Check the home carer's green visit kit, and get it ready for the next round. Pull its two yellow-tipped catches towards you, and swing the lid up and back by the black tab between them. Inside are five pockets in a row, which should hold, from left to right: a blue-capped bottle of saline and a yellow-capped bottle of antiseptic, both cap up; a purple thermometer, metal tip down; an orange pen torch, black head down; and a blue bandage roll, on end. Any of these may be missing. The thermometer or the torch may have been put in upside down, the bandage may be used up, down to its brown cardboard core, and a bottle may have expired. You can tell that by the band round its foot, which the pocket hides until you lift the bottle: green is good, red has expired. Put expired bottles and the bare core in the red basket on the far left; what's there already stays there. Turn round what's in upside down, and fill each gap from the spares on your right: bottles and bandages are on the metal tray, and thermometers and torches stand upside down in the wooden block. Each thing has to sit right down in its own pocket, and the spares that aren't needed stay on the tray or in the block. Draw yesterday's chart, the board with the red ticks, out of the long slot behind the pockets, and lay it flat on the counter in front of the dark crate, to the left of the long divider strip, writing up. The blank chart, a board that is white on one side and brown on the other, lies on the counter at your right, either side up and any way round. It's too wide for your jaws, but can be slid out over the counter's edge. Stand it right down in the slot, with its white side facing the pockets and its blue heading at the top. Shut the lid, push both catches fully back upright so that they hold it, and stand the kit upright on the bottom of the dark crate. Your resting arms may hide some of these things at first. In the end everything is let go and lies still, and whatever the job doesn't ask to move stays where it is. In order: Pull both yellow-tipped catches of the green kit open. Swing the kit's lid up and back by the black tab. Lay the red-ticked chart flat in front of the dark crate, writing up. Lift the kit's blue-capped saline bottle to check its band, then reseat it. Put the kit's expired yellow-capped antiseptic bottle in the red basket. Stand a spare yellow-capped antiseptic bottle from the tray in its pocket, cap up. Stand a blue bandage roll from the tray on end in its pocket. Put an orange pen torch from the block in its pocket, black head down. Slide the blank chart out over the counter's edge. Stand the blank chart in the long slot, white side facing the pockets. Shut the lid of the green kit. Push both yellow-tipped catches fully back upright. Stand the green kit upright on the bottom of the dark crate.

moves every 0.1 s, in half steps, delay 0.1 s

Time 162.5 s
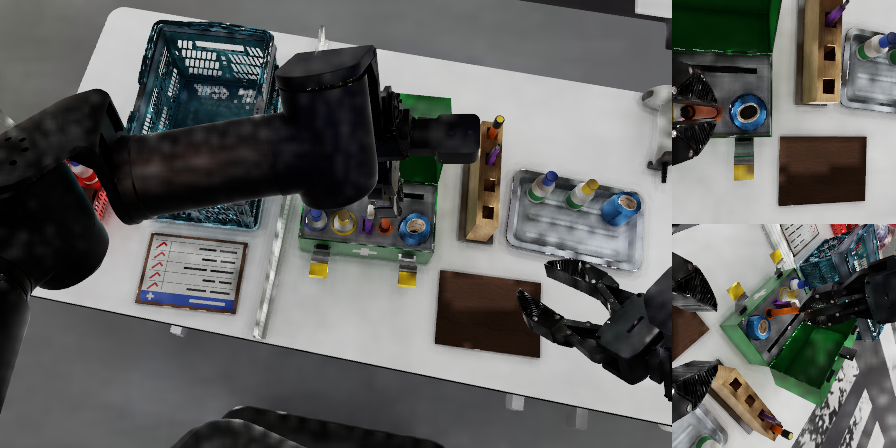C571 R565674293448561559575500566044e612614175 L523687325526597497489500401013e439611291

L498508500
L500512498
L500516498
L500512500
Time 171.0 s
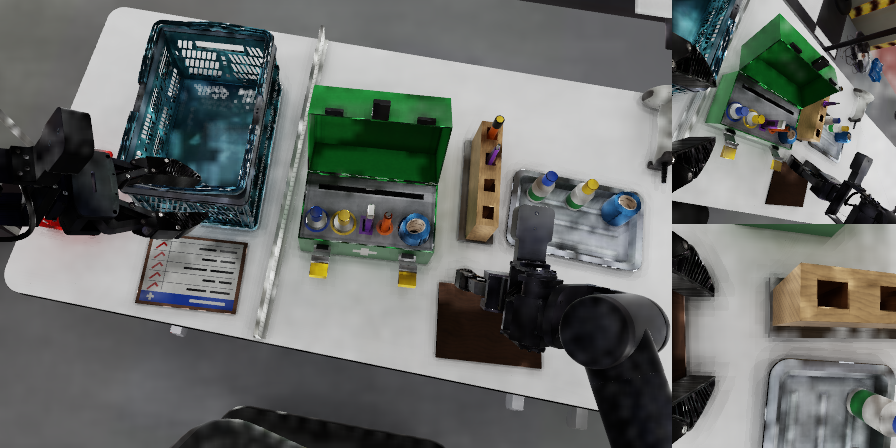C571 R566728307506593538599499487070e586646212 L458664317573565521526501404044e367583242

R498502478
R498500478
R498500480
R498500480
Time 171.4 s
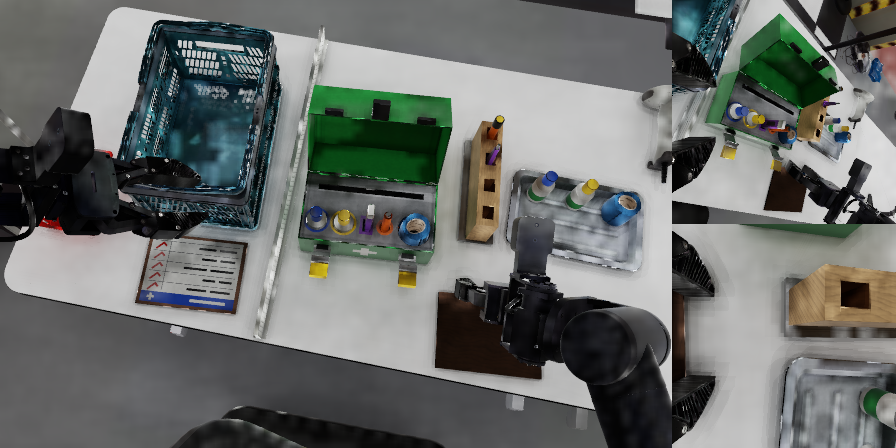C571 R565728303506592538599499487070e587646208 L458664317573565521526501404044e367583242

R498500478
R498500478
R498500480
R498500480
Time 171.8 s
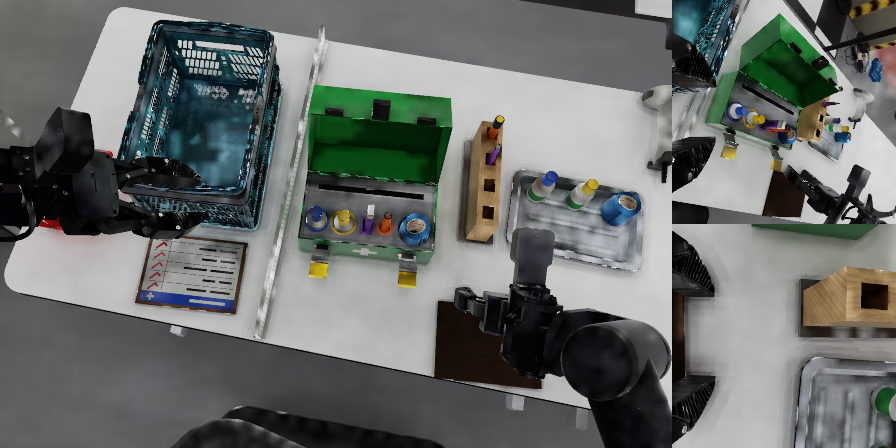C571 R565728299506593538599499487070e587646204 L458664317573565521526501404044e367583242

R498500478
R498500478
R498500478
R498500482
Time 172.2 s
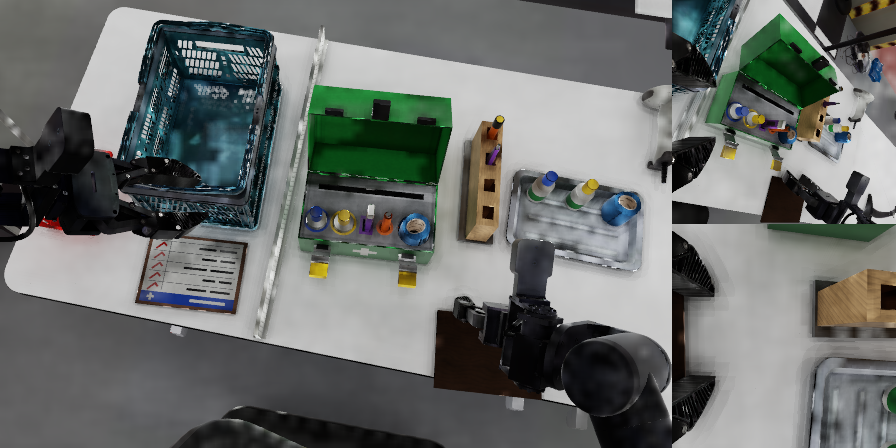C571 R565728295506593538599499487070e588645201 L458664317573565521526501404044e367583242

R498500482
R499500486
R499500486
R499500486
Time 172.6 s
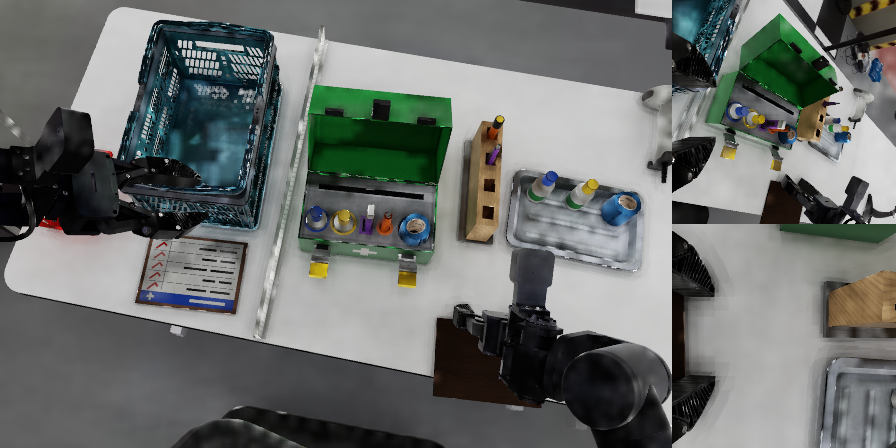C571 R564728292506593538599499487070e588645198 L458664317573565521526501404044e367583242

R499500486
R501500492
hold
hold
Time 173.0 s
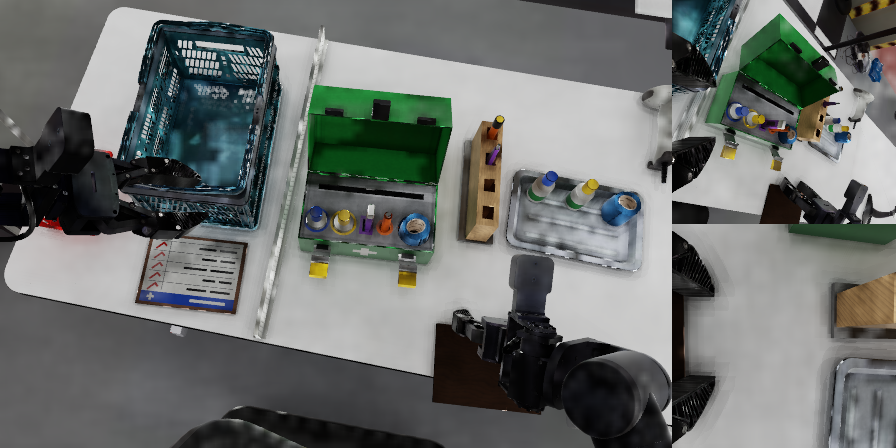C571 R564728290506593537599499487070e588644196 L458664317573565521526501404044e367583242

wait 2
R500466502502498500500
R500432504502496498500
R499442488514480481470
R497466466525464465470
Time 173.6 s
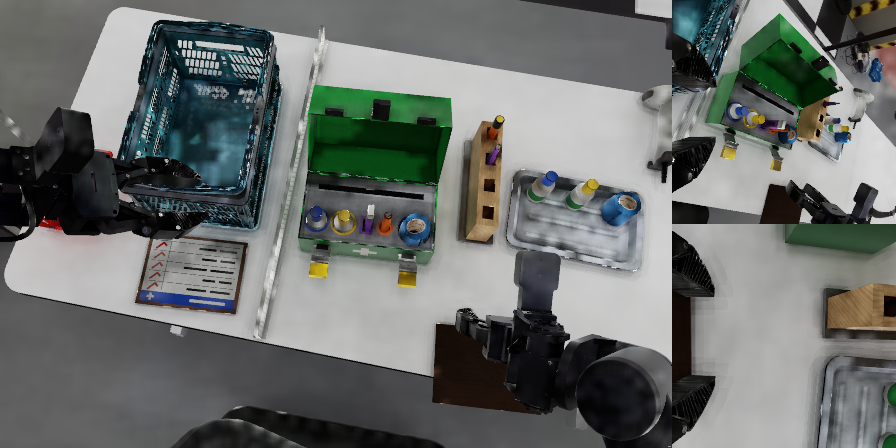C571 R565720291508591540599495490067e590643194 L458664317573565521526501404044e367583242

R477490434524452461477
R473496428526450459491
R475500426526450457500
R472502422524450457500
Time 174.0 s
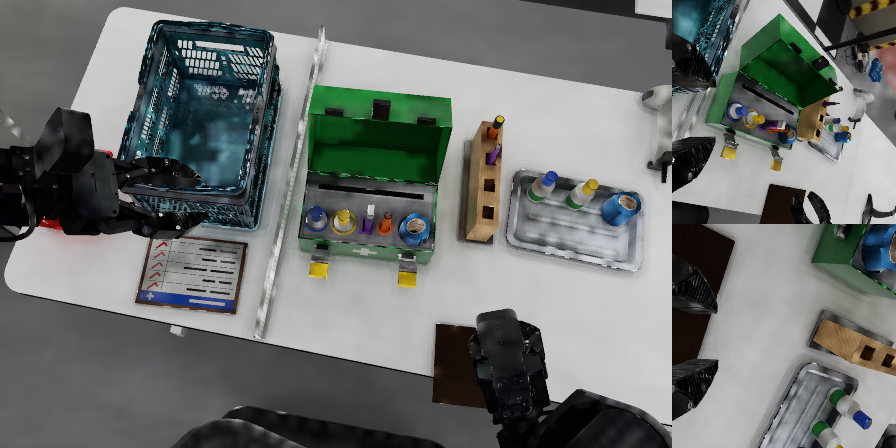C571 R565716282519575563592463516041e601633185 L458664317573565521526501404044e367583242

R476502424524450457500
R481504426524452457500
R485506425524452455500
R485506425524452455500
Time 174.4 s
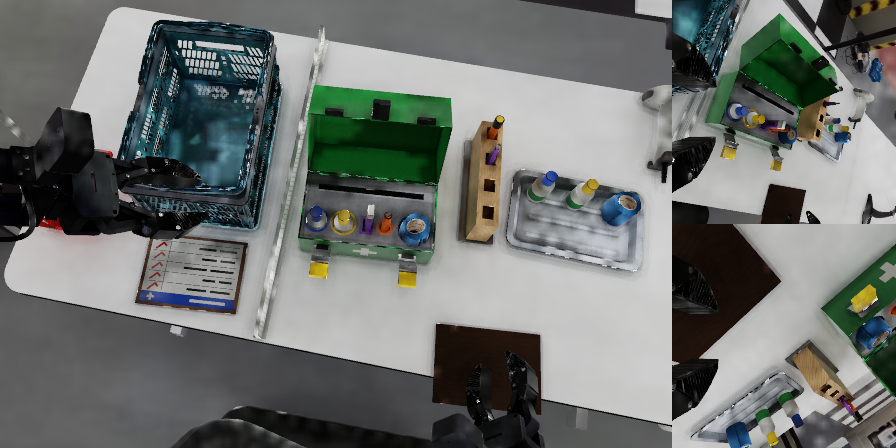C571 R562714270514553583565431533041e607625181 L458664317573565521526501404044e367583242

R487506427524452455500
R489504431526452455500
R492510437524456457500
R494516440522458458500
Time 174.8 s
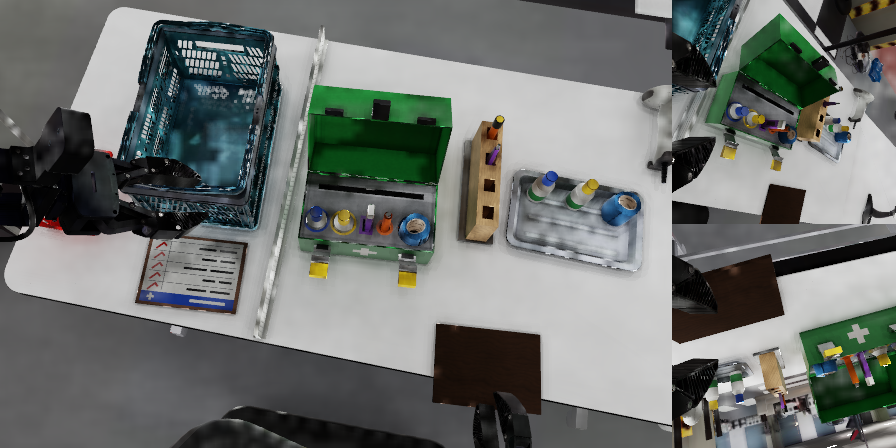C571 R559713257497532595526409532041e608624181 L458664317573565521526501404044e367583242

R496544460515472470500
R498572476507486485500
R497564494503494494500
R500550500e466532497
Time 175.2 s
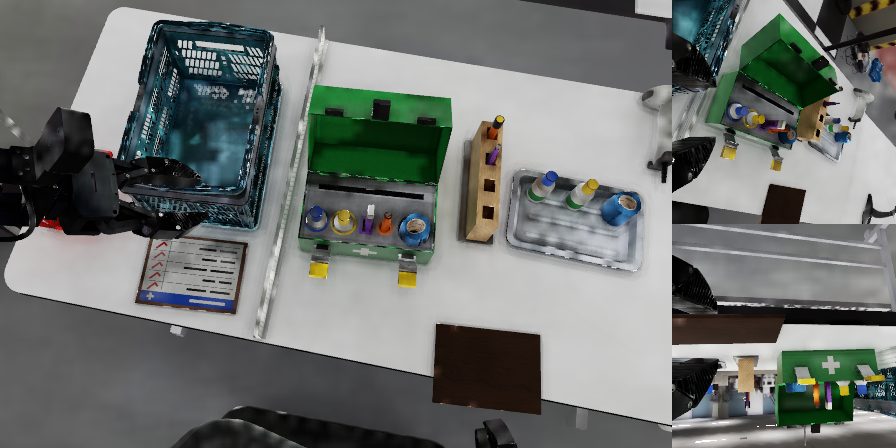C571 R558722249486525596504403526041e604628181 L458664317573565521526501404044e367583242

R500524502e479516494
R502510500
hold
hold
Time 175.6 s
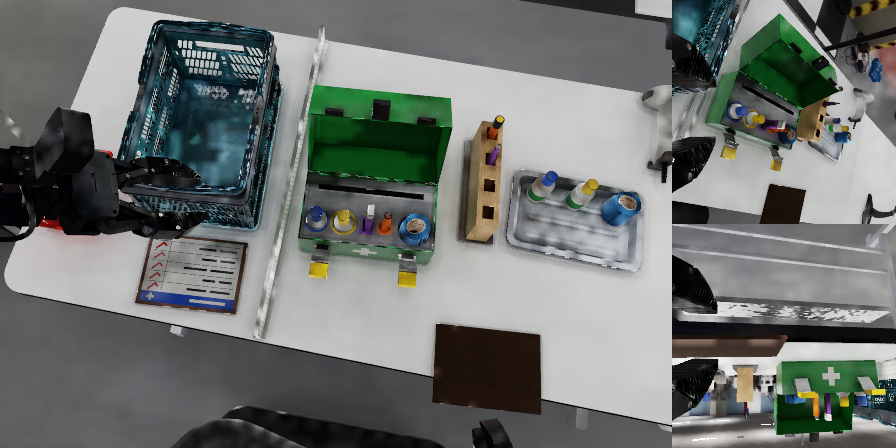C571 R559726249485524596503403525041e600632181 L458664317573565521526501404044e367583242

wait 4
R501500510
R502500522
R506498542
R508496558502498502500
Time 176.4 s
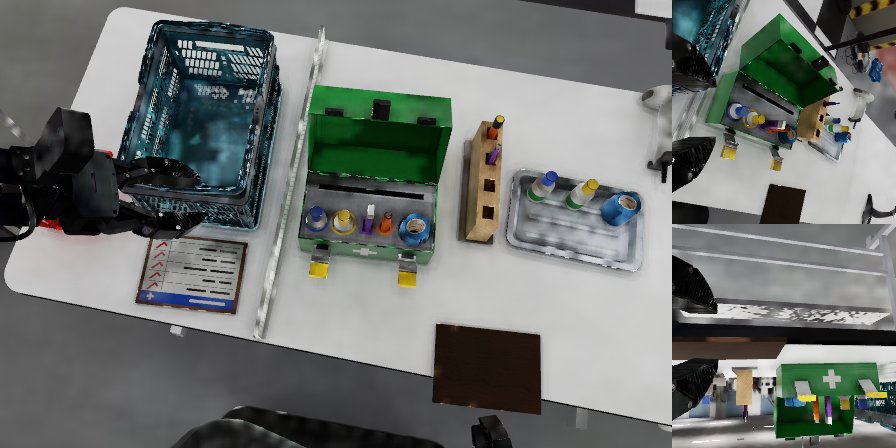C571 R558727252485525596504403526041e600632181 L458664317573565521526501404044e367583242

R509494551
R510496537
R506494518500498500460
R503490506500498500460
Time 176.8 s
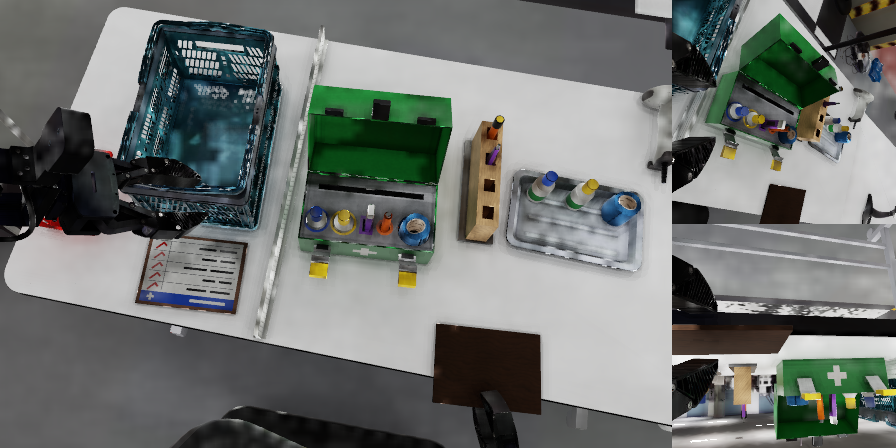C571 R560727260484524596504403525035e601632185 L458664317573565521526501404044e367583242

R502486504500500498471
R500480504500500500490
R502480502500500500494
R502480502500500500495
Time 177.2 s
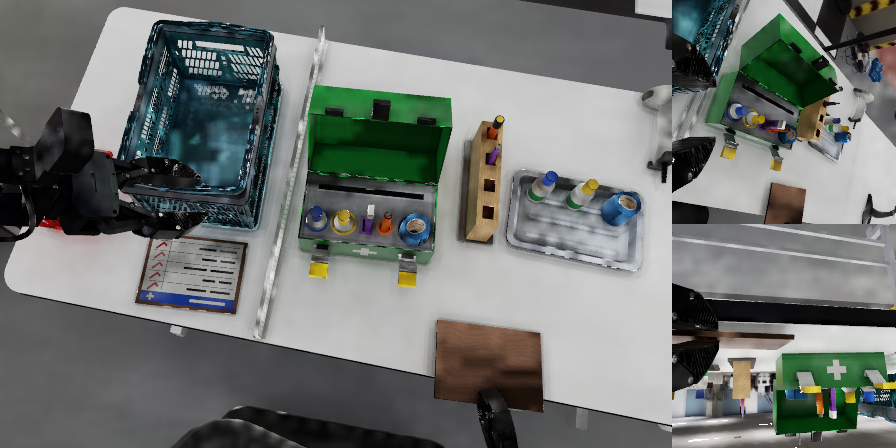C571 R560723261484524596504403525006e603631185 L458664317573565521526501404044e367583242

R500484502500500500495
R502488500
R502494500
hold
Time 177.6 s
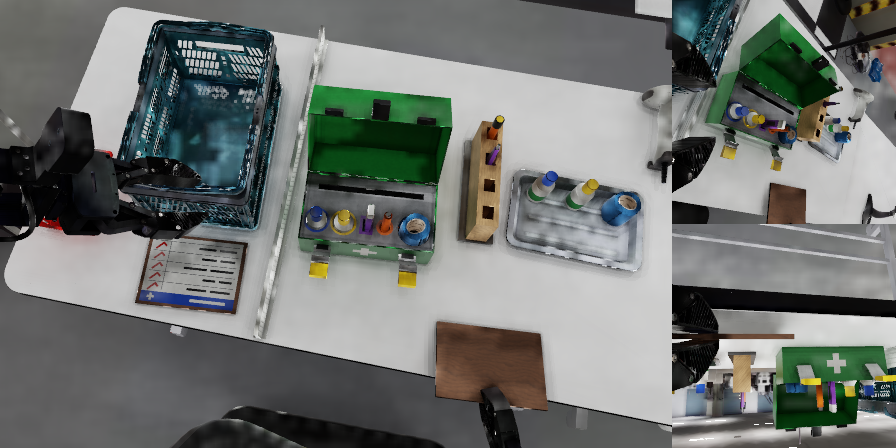C571 R560721261484524596504403525005e605629184 L458664317573565521526501404044e367583242

hold
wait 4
R500478502
R500454504
R497412512498498504496
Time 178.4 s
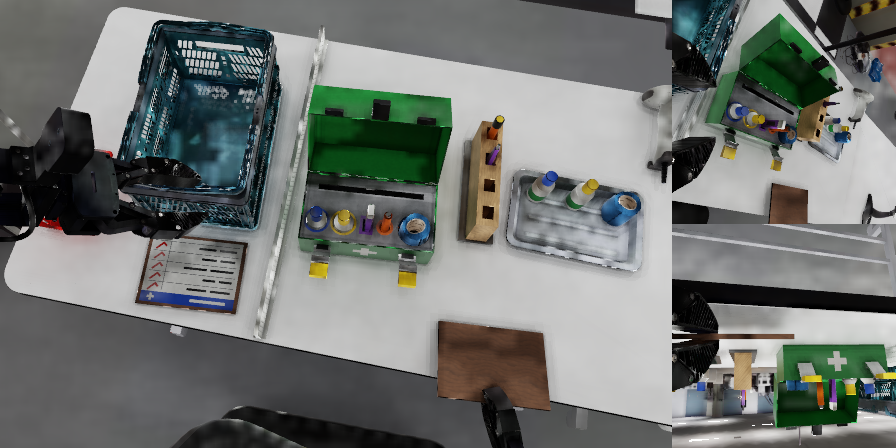C571 R560718262484524596503403525005e608626185 L458664317573565521526501404044e367583242

R496382517497496506496
R481378530492488521496
R464390540483478536496
R455398555478470544496 L516488496501506488495
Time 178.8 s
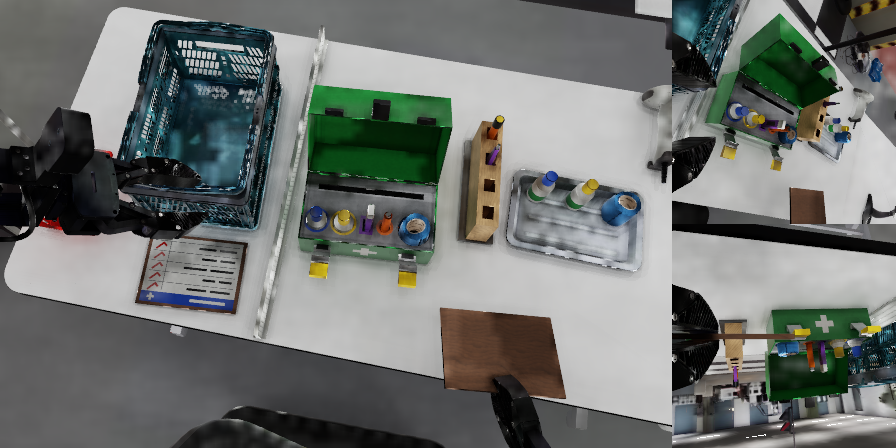C571 R558697265475529592512406532005e619610188 L458664317573565521526501404044e367583242

R452402563475466551496 L530474495500510476495
R452404567475464553496 L549458491500518456500
R457406569477464553496 L567438487502524438500
R459408568475464553496 L571436487501526434500
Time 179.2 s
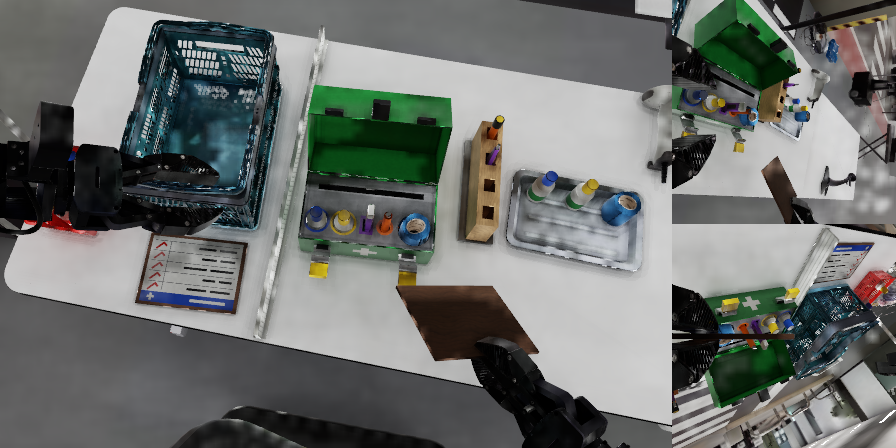C571 R546679275441531575534425557005e627593198 L467655315589544512514497401040e369591243

R463408570475466551496 L571436489501526434500
R461408570477468553496 L574432493503526431500
R459408568477468555496 L574432495503524433500
R459410568475468553496 L556450498501518452500
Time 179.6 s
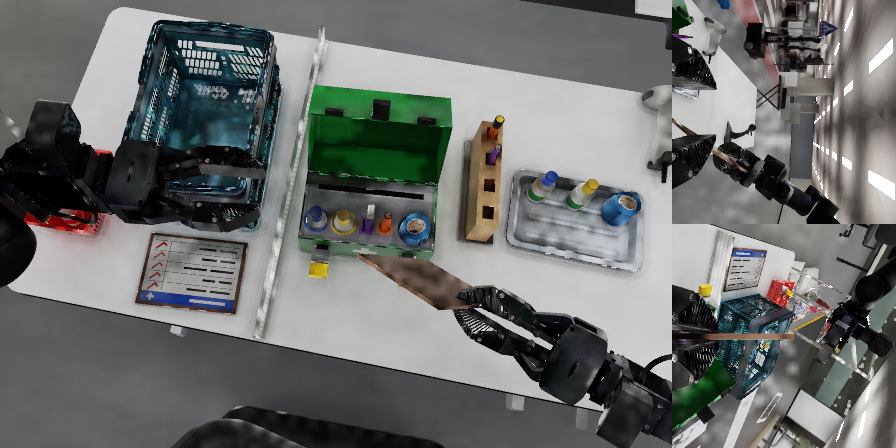C571 R536661287415516550539456581005e625601203 L483641311599495491491497400040e379615247

R457408569475468553496 L536466500501512468500e563568512
R454410565475468555496e447592557 L515482505502504484500e534536503
R454414563473468553496e440584566 L505494506
R467432550482476540496
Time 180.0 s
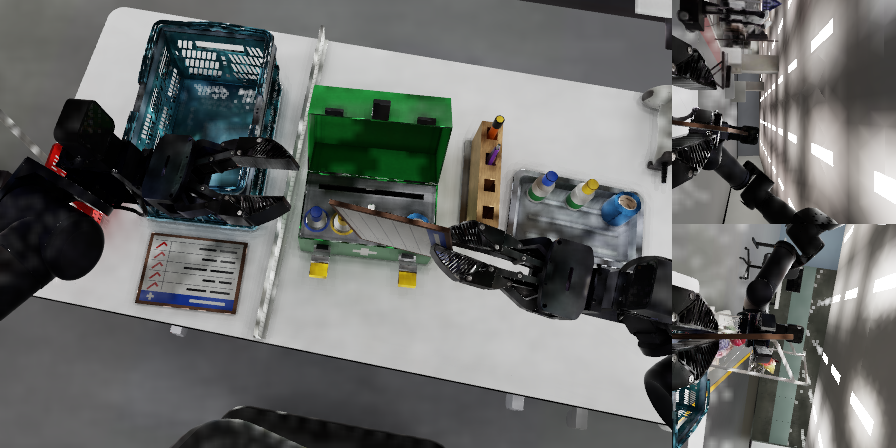C571 R527643298404488526527490596005e617619212 L490635311595474484483500401040e390628250

R477452536491484527496
R490478519493492513496
R497494508
hold
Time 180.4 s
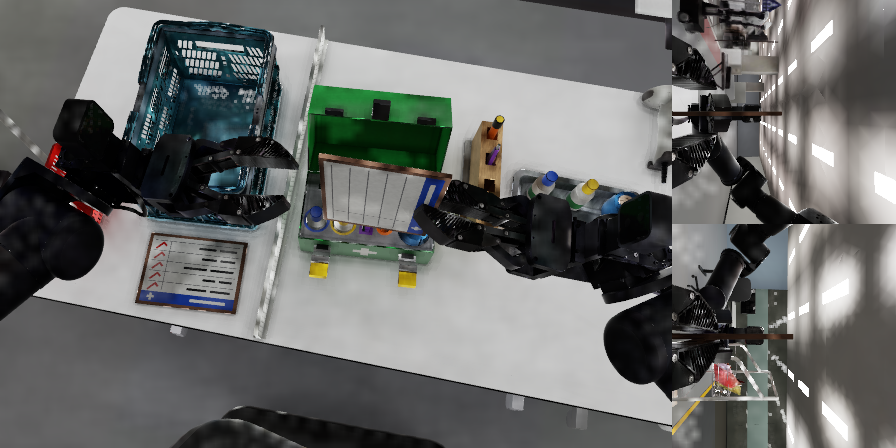C571 R523634304405473517518501598005e611626220 L490635311595474484484500401040e390628250

hold
hold
R497508510499500486496 L470500505
R492516521497500472496 L441500510
R490522541495498450496 L421518518500492516505
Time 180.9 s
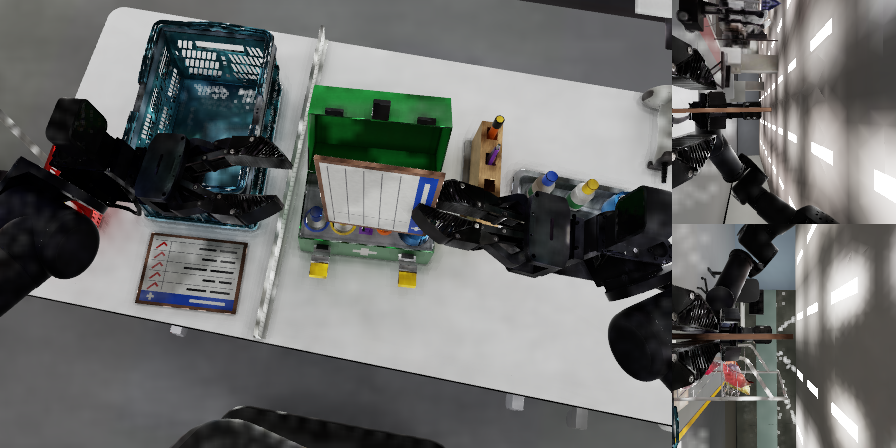C571 R522637306404481518518501598005e612624221 L486634311595474484483501401040e388626249

R485532554492498435496 L419536518497486532505
R488526559495496428496 L433554513497480551500
R484526558495494426496 L452566505498476560500
R482524562495496426496 L460568500496476565500
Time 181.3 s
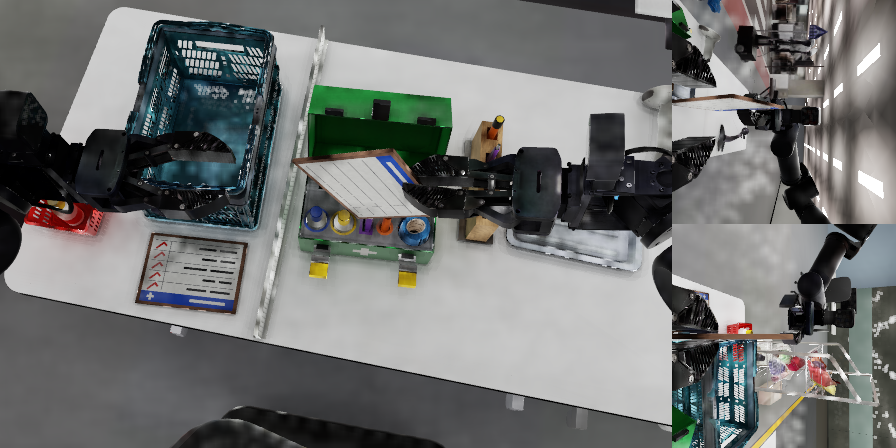C571 R520647316406529516517501599005e616613231 L471644316600502497497497400044e377612246

R478522562495496426496 L462568498494476565500
R478524560493494426496 L461566496496478565500
R478524560493494426496 L463566494496478563500
R482532562493496428496e384440630 L475546494497484547500
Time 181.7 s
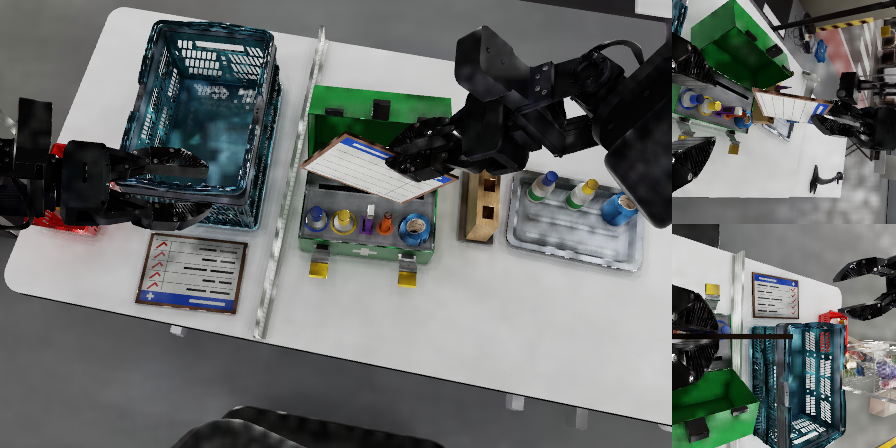C571 R518655328435575509514500599005e606603254 L461659318586549516519498402044e368589242

R486536560493496430496e367436614 L487526495499490530500
R490560543493498452496 L496512498499496514500
R497578532497498470496 L502500496
R508594517497502486496
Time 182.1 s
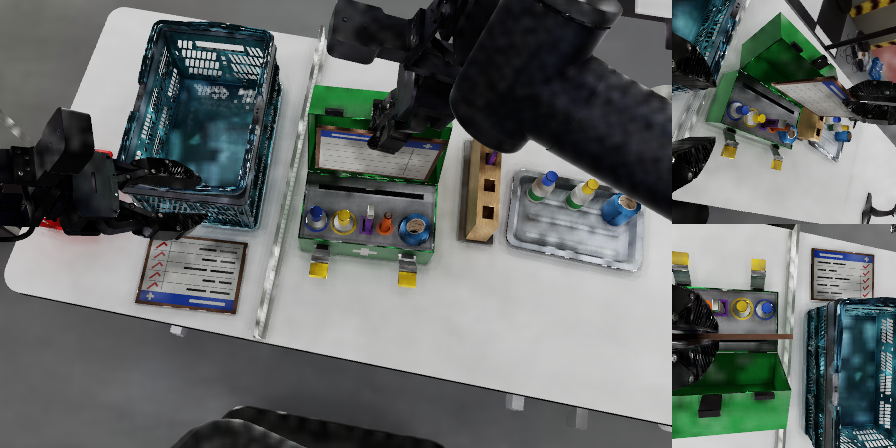C571 R515664338470595504511499599005e584595274 L458665317573565520526501403044e367583242

R501590508
R504566504
R502542500
R496518502
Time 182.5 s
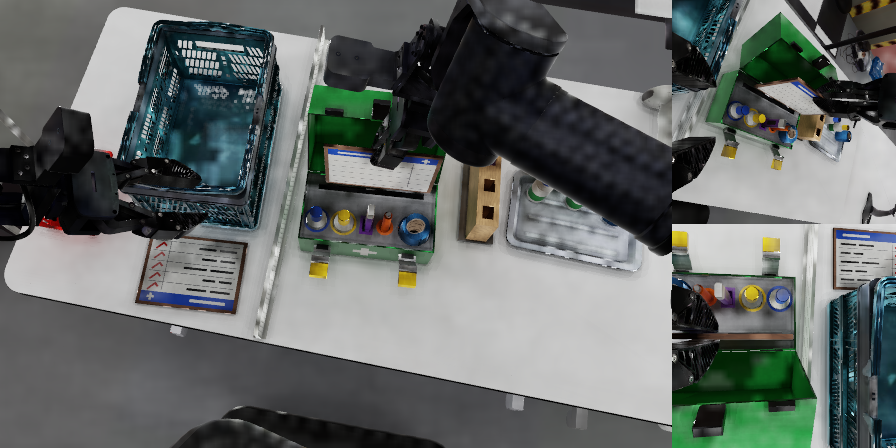C571 R516679340474596503512500599005e579600275 L458665317573565520526501403044e367583242

R496506500
R498502500
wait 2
R494504501
R492506501
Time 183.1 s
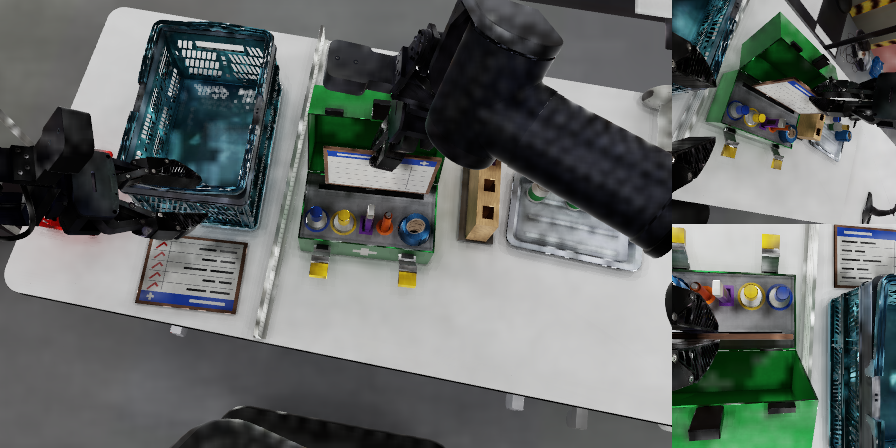C571 R516681340474596503512500599005e578601274 L458665317573565520526501403044e367583242

R490508499
R492510499
R494510499
R498510500
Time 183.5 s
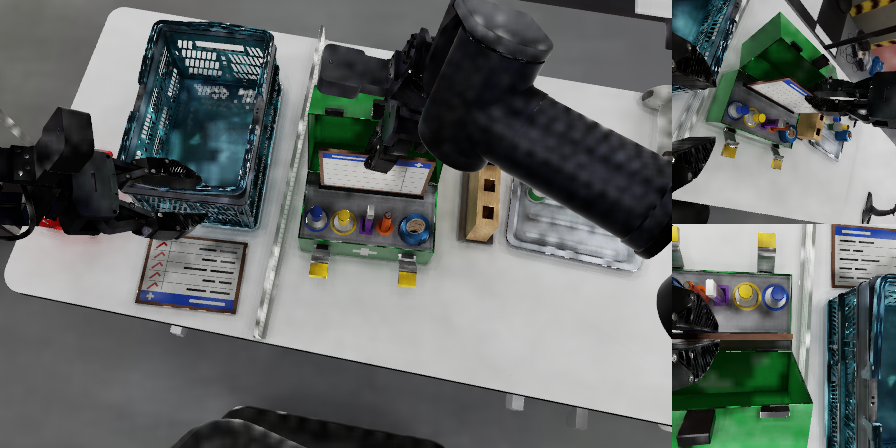C571 R514682340473596503512500599005e577602275 L458665317573565520526501403044e367583242

R500510502
R500508500
R500506500
R500506500
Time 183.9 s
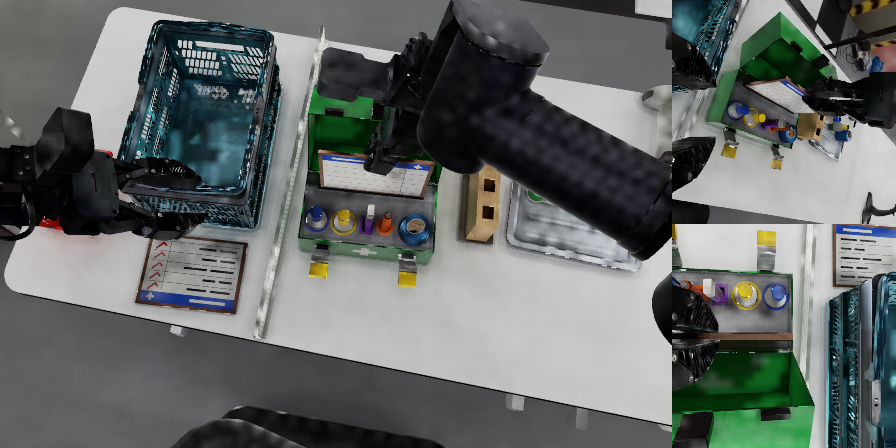C571 R514684340473596503512500599005e576602275 L458665317573565520526501403044e367583242

R500506500
R498506500
R498504500
R498504500
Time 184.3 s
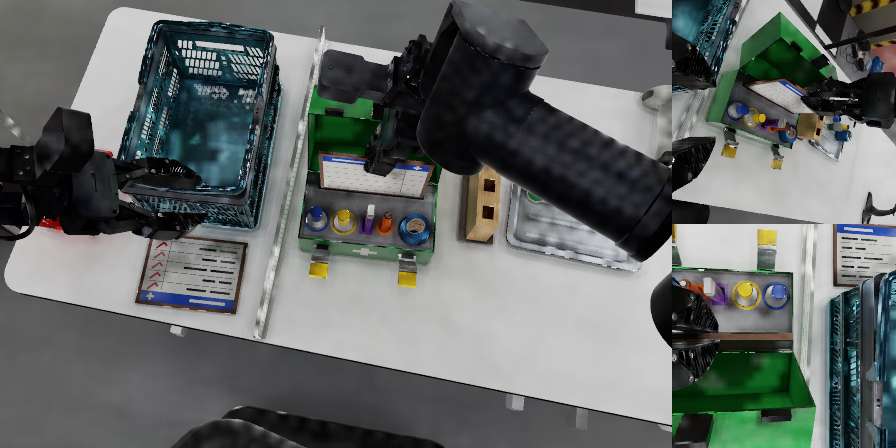C571 R514685340473596503512500599005e576603274 L458665317573565520526501403044e367583242

R500506500
R500508500
R500510500
R500512500
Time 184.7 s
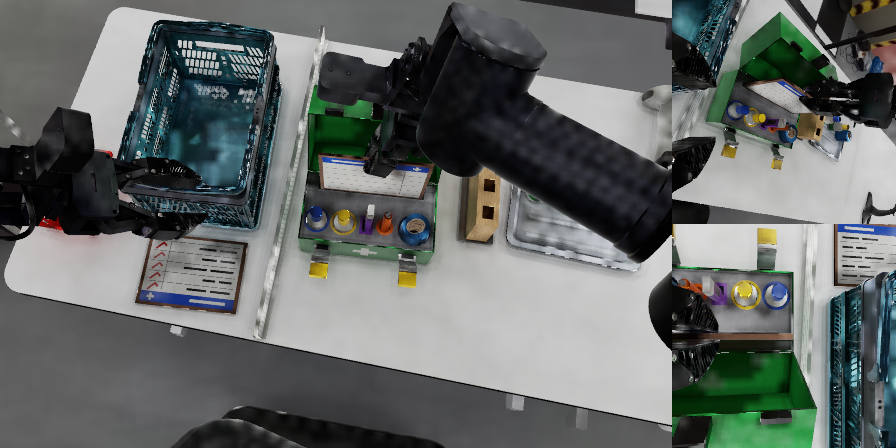C571 R514686340473596503512500599005e576603274 L458665317573565520526501403044e367583242

R498514500
R500516500
R500512500
R500512500
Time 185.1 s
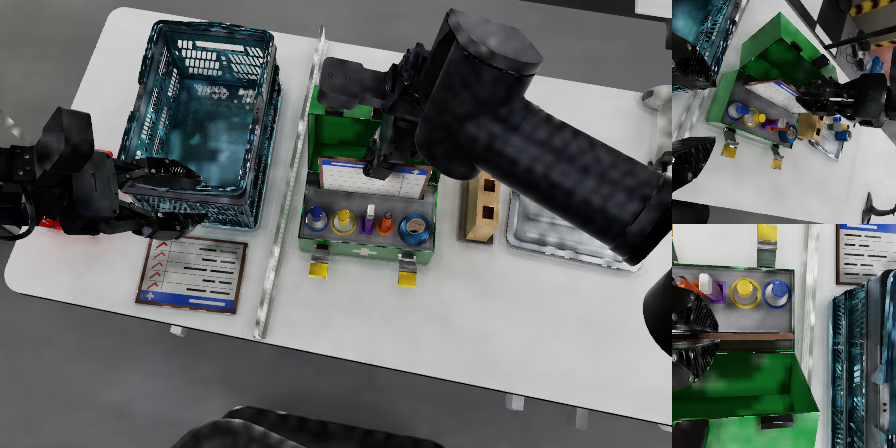C571 R514688340473596503512500599005e575605274 L458665317573565520526501403044e367583242

R498514500
R498512500
R500512500
R500514500
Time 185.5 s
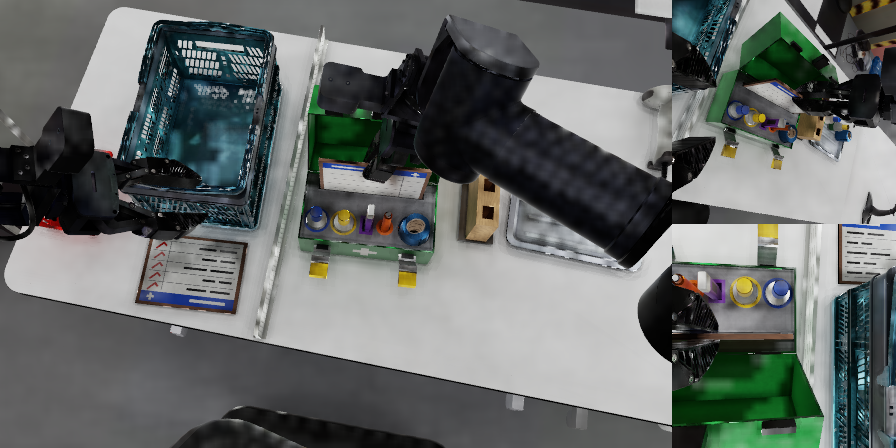C571 R514691340473596503512500599005e575606274 L458665317573565520526501403044e367583242

R500512500
R500512500
R498514500
R498512500
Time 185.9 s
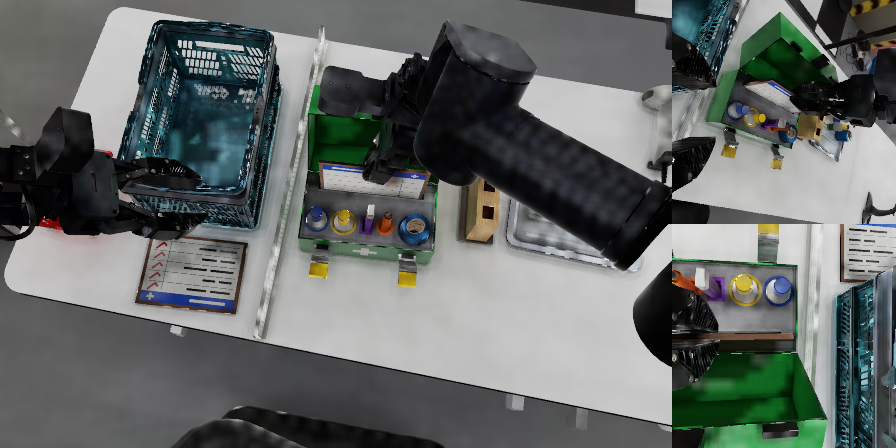C571 R514693340473596503512500599005e574607274 L458665317573565520526501403044e367583242

R500512500
R500514500
R500512500
R500512500
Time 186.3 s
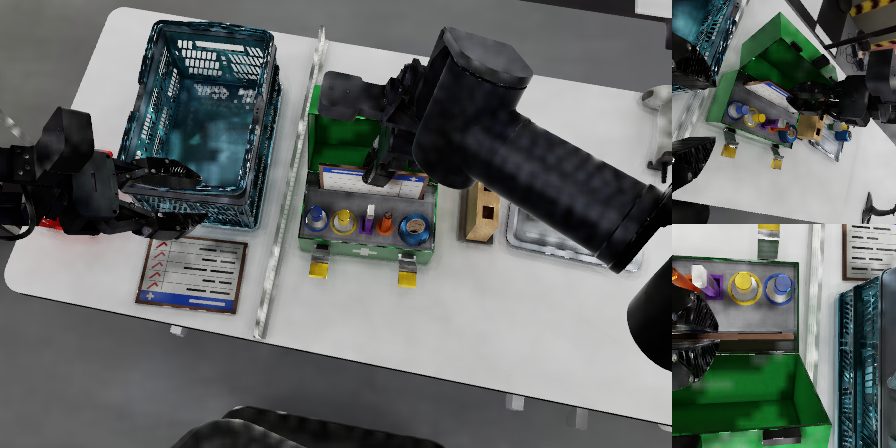C571 R514695340473596503512500599005e573608273 L458665317573565520526501403044e367583242

R498514500
R500514500
R500514500
R500514502
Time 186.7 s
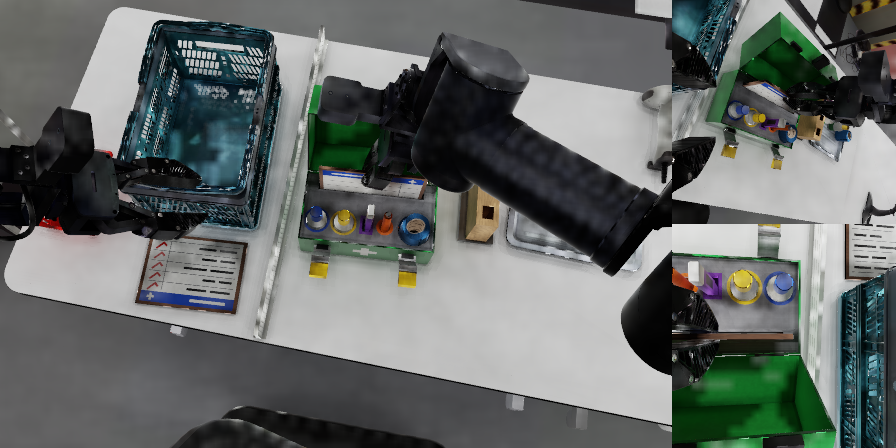C571 R514698340473596503512500599005e573609273 L458665317573565520526501403044e367583242

R500512500
R500506500
hold
hold
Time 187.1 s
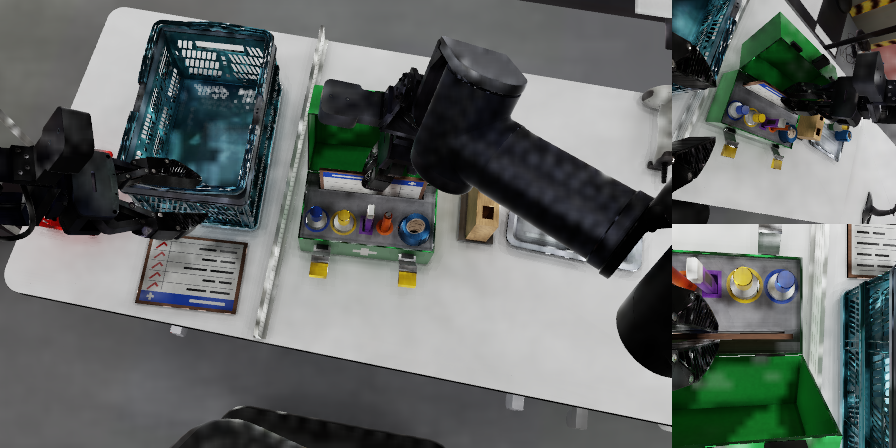C571 R514699340473596503512500599005e572610273 L458665317573565520526501403044e367583242

hold
R500500500502500500521
R500500500500500500521
R500500500500500500517
R502500500500500500507
